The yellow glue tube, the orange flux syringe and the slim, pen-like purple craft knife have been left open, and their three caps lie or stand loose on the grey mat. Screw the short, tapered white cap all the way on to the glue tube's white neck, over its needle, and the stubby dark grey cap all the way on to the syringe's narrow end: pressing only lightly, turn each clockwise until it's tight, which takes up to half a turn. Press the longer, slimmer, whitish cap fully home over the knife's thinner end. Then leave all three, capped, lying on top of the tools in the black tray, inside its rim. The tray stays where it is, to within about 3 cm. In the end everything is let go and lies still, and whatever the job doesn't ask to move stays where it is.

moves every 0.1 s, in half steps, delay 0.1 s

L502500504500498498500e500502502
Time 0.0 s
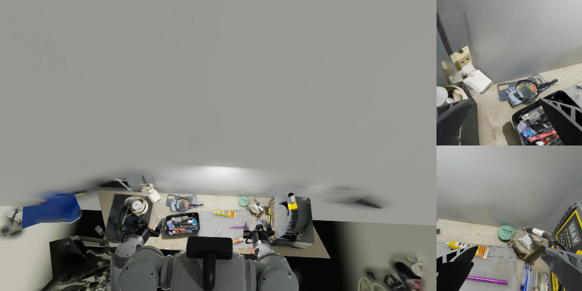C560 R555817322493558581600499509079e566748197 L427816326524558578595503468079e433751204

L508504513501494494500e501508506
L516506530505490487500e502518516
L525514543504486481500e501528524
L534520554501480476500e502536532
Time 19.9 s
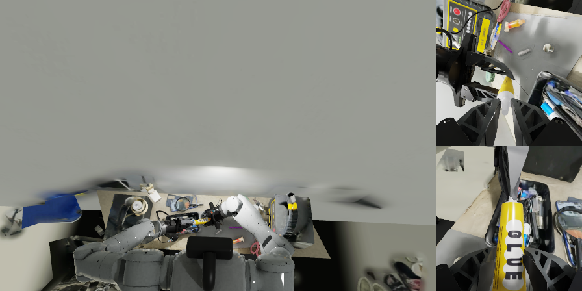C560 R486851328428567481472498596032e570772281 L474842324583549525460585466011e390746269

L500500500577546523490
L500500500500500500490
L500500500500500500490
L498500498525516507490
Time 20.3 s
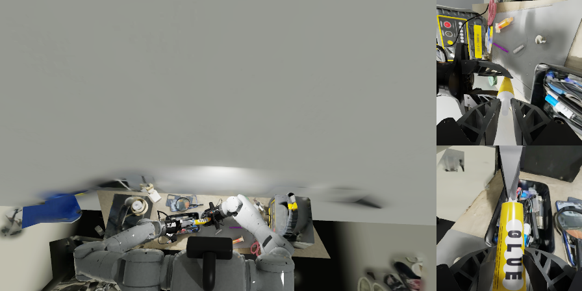C560 R486851328428567481472497596032e570772281 L474842324583549525451587491011e390746269

L498498500508506503490
hold
hold
hold
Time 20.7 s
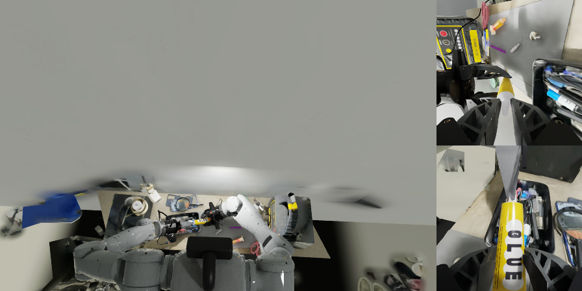C560 R486851328428567481472497596032e570772281 L474842323583550525449586499011e390746270

hold
L500500500500500500516
L500500500500500500516
L500500500502500500512
hold
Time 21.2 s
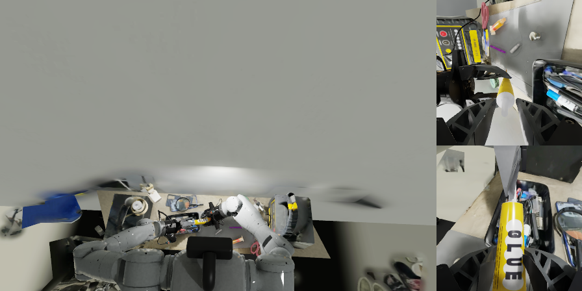C560 R486851328428566481472497596032e570772281 L474842323583550525449586500024e390746270

hold
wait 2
L487494495
L477486493
L458476487
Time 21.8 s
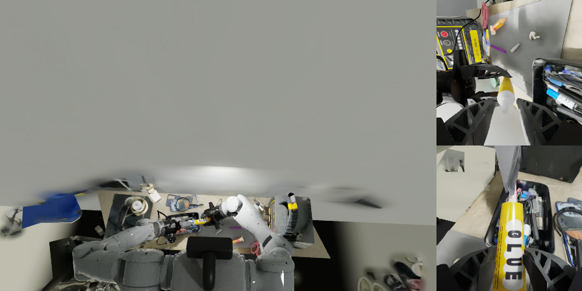C560 R486851328428567481472497596032e570772281 L473841323583549525449586500025e389744269

L448466482
L462480488
R496494502501502494490 L486496485493494507500
R490488503502504486490 L497504478489490511500
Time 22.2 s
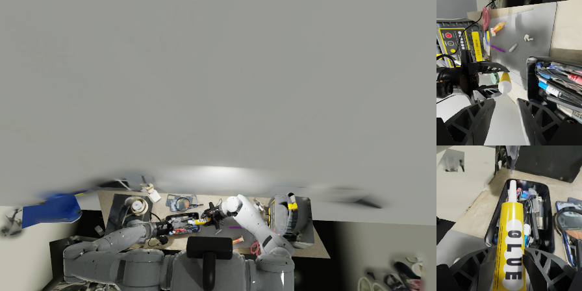C560 R486851328429568481473498596032e570772281 L464837321582551525448585499025e385737267

R458478505506506479490 L494508464486486518500
R436476507507508475490 L493510459482482520500
R442476505504504485490 L500504468487488512500
R442484507505502487490 L501504472487490512500
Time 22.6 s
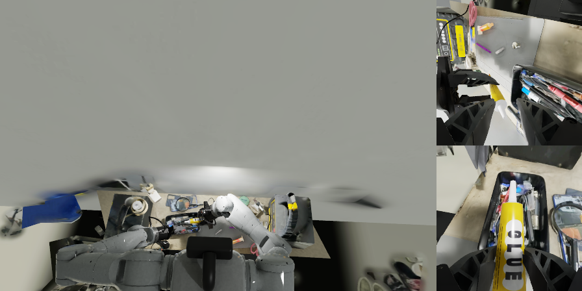C560 R479848329440579487478500598032e566772282 L462839315572563528438577484025e383732265

R439498511504506481490 L492508469486486518500
R430492508504504485490 L498504468487488514500
R437510509504504483490 L500506466485488514500
R441524511504506479490 L494508468486486516500
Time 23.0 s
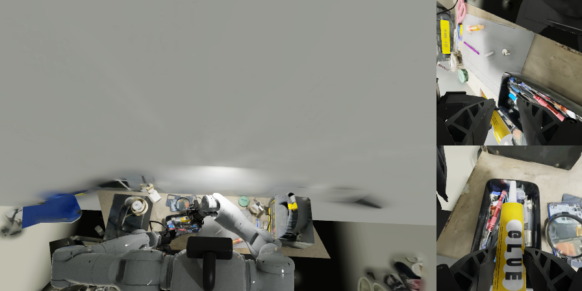C560 R468848331450586491482500598032e556772286 L461841309562574528432568471025e381729264

R444524506504506481490 L499504470487488514500
R466512506503502492490 L500502482493494507500
R482518502 L500500486494496505500
R491526505500500498490 L496504486493492509500
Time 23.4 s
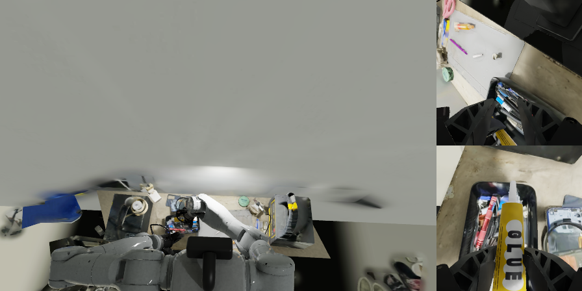C560 R460853332459591494485499599032e544771289 L460842305553580527429559462025e381727263

R490526501 L500502484493494507500
R490520503 L502502486494496505500
R492516501502502498490 L499502490496496504500
R492512503 L501502492496496502500
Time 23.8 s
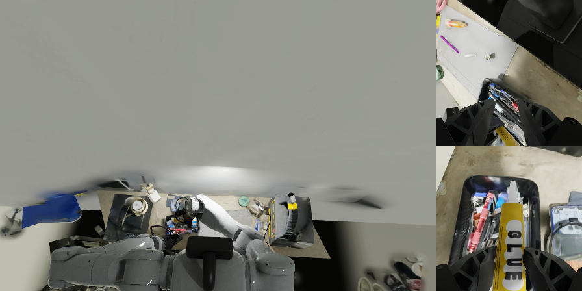C560 R458858333460591494485500599032e540770289 L459843302548584526428554457025e381727263

R492510501 L501502492496496502500
R494510501 L501500494496498502500
R494508503 L501500492496498502500
R494508503 L501500494
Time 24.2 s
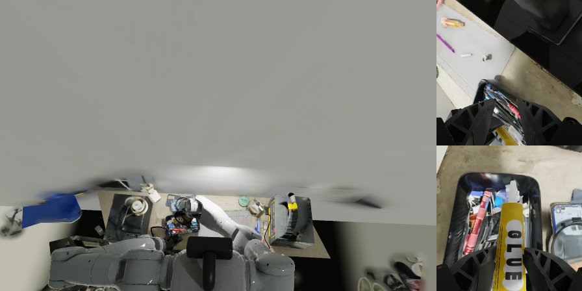C560 R458860333461592495486499599032e537770289 L459843301545586525428551454025e381727263

R494506503 L502500496498498502500
R494502501
R496498502
R496498502
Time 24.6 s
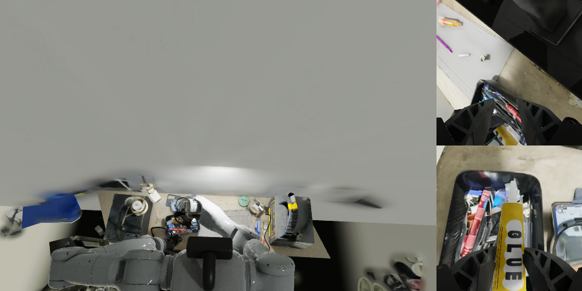C560 R457862333461592495486499599032e536769289 L459843300544587524427550453025e381727263

R496498502
R496496502
R496496502
R496496502
R496496502
R496498500
R498498500
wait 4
R500500500500500500514
R500500500500500500506
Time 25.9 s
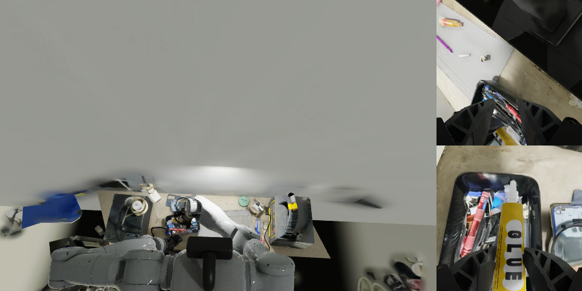C560 R457861333460592495486499599032e536769289 L459843300544587524428550452025e381727263

hold
hold
hold
hold
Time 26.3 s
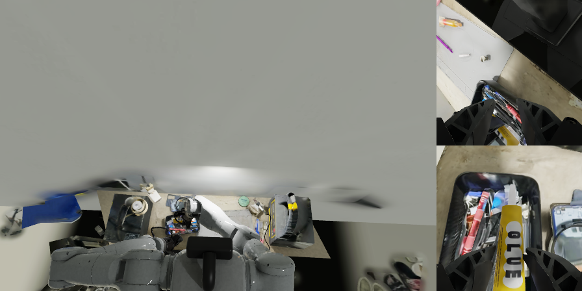C560 R457861333460592495486499599037e536769289 L459843300544587524428550452025e381727263

hold
R500486500
R500472500
R513462494
R527458489
R548468482502496496495
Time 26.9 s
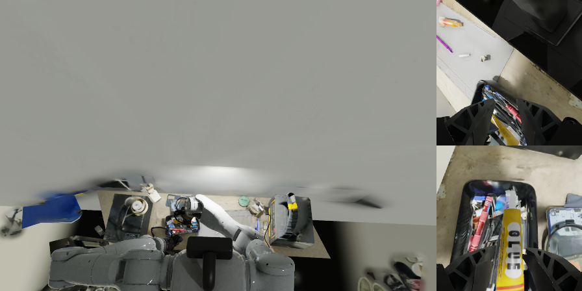C560 R459855333460592495486499599037e541770289 L459843300544587524428550452025e381727263

R560476477502494496495
R562482477502494496500
R564488477501494494500
R565492474501494494500
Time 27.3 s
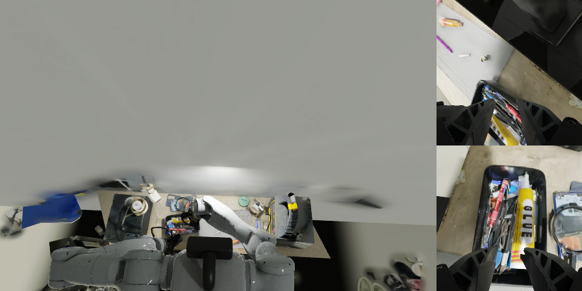C560 R470850328463593494482499598033e555772286 L459843300544587524428550452025e381727263

R564494477502494496500
R563496475502496496500
R567498474502496496500
R565502474500496496500
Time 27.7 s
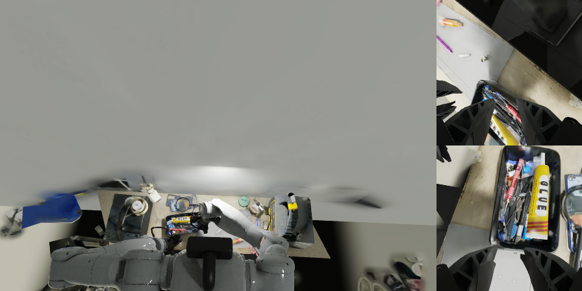C560 R483848324466594494479499598033e567772283 L459843300544587524428550452025e381727263

R565504474500494496500
R567502474500494496500
R563504475
R563506475502496496500
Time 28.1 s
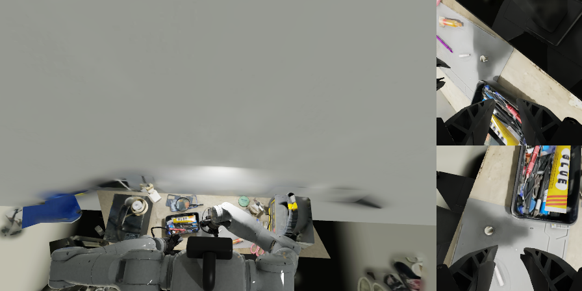C560 R497848319469595493476499597033e578770279 L459843300544587524428550452025e381727263

R567506474502496496500
R564506477
R564510477502496496500
R565514474502494496500
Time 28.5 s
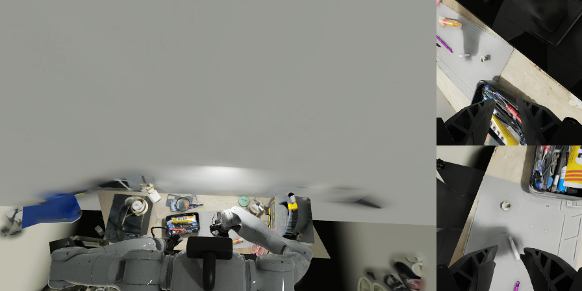C560 R510849314471596493473499596033e588766273 L459843300544587524428550452025e381727263

R563514475500496496500
R565516474500496496500
R562518475502494496500
R558520475499496494500
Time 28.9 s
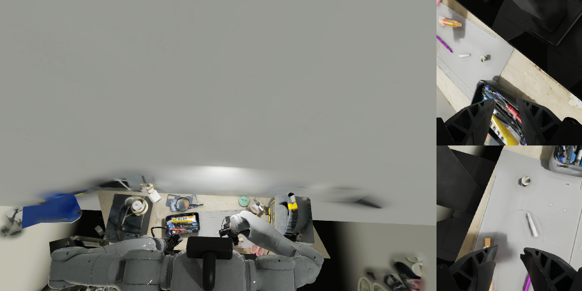C560 R522852310474596493469499595033e595762268 L459843300544587524428550452025e381727263

R536512484
R525516491502498498500
R521522492
R523524487500498496500
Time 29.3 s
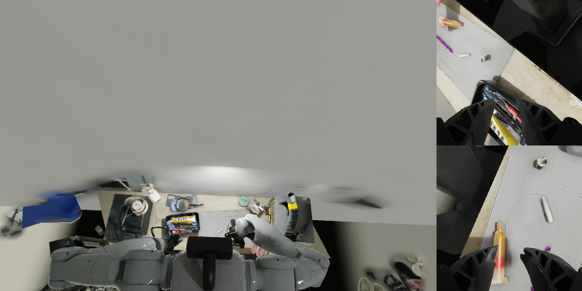C560 R529855307476597493468498595033e599760266 L459843300544587524428550452025e381727263

R521520490
R515516492
R513514492
R511512495500498498500
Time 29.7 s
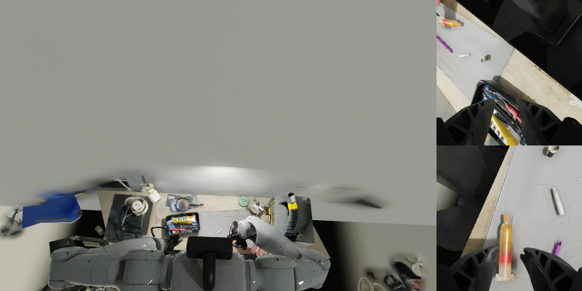C560 R533859306477597493467499594033e599759264 L459843300544587524428550452025e381727263

R511512495
R509512495
R509512495
R509508495
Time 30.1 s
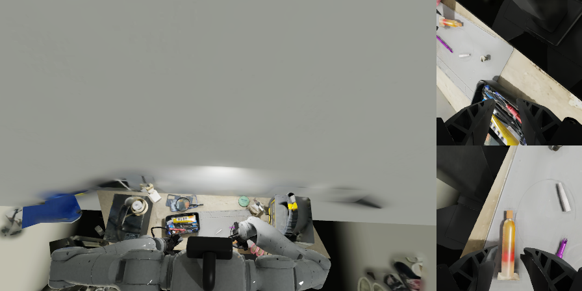C560 R534860305478597493466499594032e600759264 L459843300544587524428550452025e381727263

R506506495
R504504498
hold
hold
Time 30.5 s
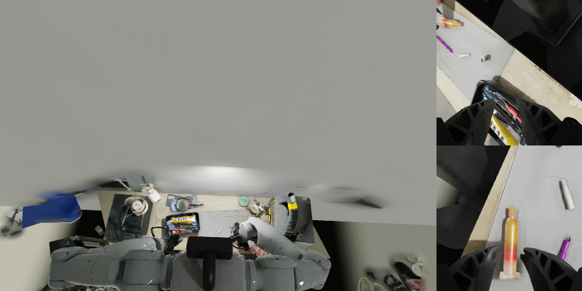C560 R535861305478597493466499594032e600759264 L459843300544587524428550452025e381727263

R500506498
R500512498
R498514498
R500510498
R498510498
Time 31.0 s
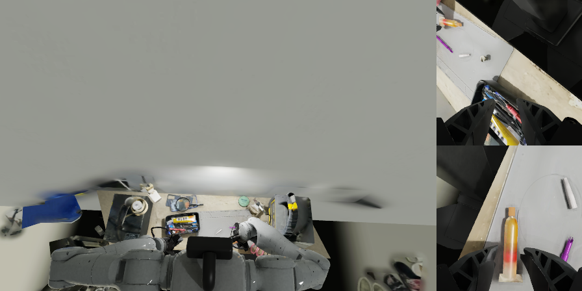C560 R535863305478597493466499594032e599760264 L459843300544587524428550452025e381727263

R498512498
R498512498
R500510498
R498510498
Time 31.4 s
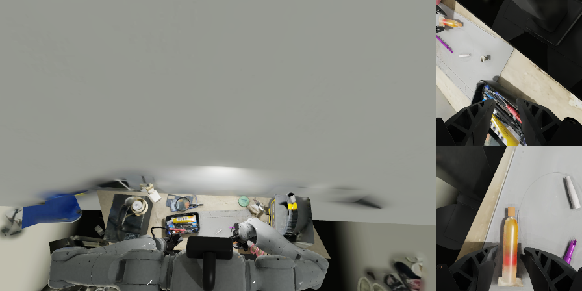C560 R535865305478597493466499594032e598761264 L459843300544587524428550452025e381727263

R498512498
R498514498
R500510498
R500510498
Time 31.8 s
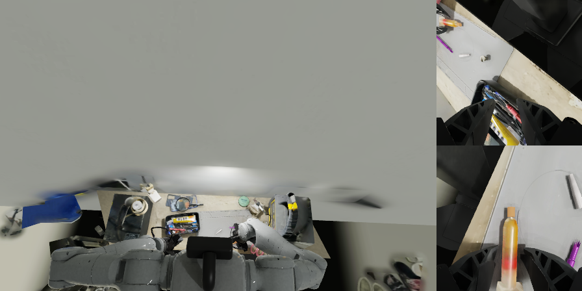C560 R534867305478597493466499594032e597762264 L459843300544587524428550452025e381727263

R498512498
R498514496
R498510498
R500506498
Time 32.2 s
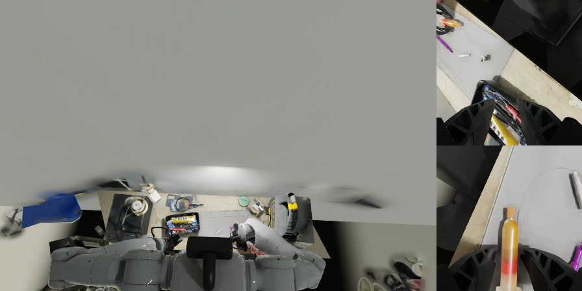C560 R534869305478597493466499594032e596763264 L459843300544587524428550452025e381727263

hold
hold
hold
R500500498500498500468
R500500500500498500468
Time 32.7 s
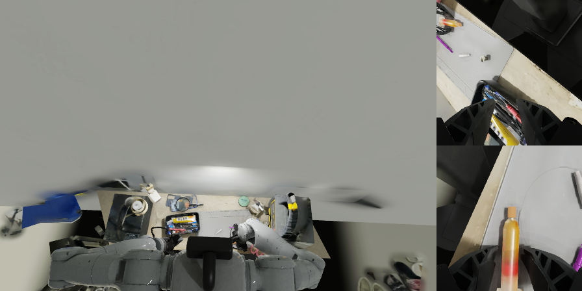C560 R534869305478597493466499594025e596763264 L459843300544587524428550452025e381728263

R500500500500500500483
R500500502500500500484
R500500500500500500484
R500500500500500500484
R500484502 L521508506498498502500
R500468502 L544516511
R503450510500502504490 L562516517493492509500
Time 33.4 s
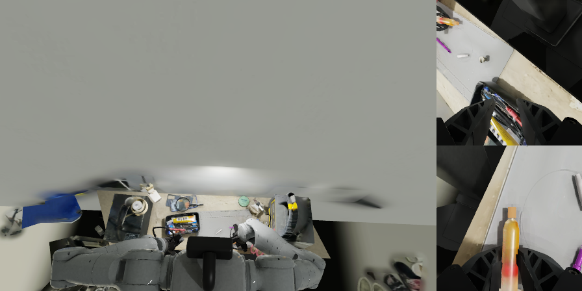C560 R534867304478597492465500594017e596762264 L462845300543587524427549451025e382731264

R504440514501502508490 L563518519486484520500
R503460512 L550502516491490509500
R502466516503504510490 L550502516491490509500
R503458522502506518490 L552512516486484520500
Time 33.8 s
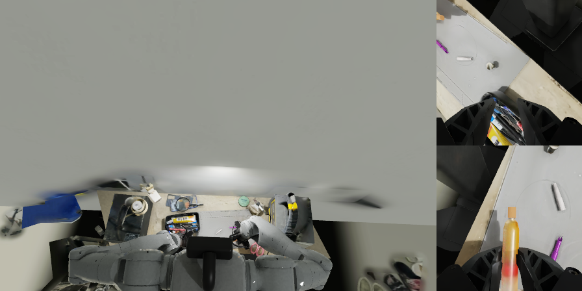C560 R534858307473596493467497594017e601758263 L472848303531593519427537442025e389744267

R508470521503504510490 L550504514491490509500
R509476525503504510490 L542510515491488511500
R504472532502504518490 L544520515484482522500
R511482527503504512490 L546508513491490511500
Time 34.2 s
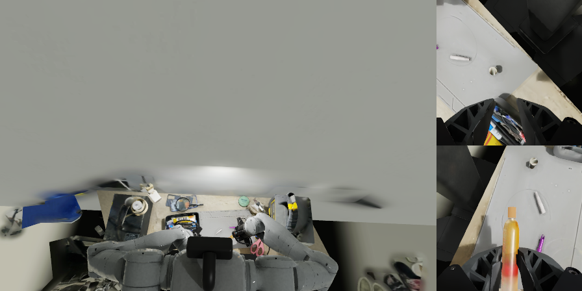C560 R534852311463593495470493595017e604755262 L481850305518598513431522431025e399756272

R511486527501506510490 L532516514493492511500
R505482526500504514490 L523528507488488518500
R512484531503504512490 L530522513489488513500
R509486525503504508490 L515522510493492509500
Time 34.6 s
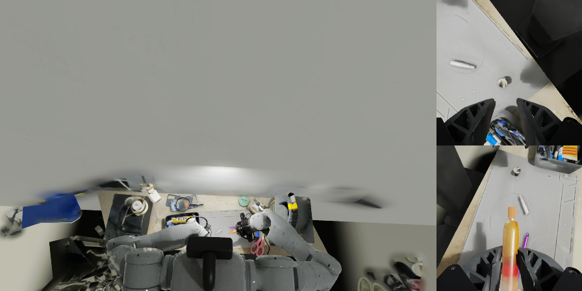C560 R535848316454589497473489596017e606753262 L489853306508600506435510424025e411765278

R508486517 L507524505497496506500
R506488513500502504490 L502522502497496506500
R504488514 L502518502497496506500
R503492512500502504490 L502516504
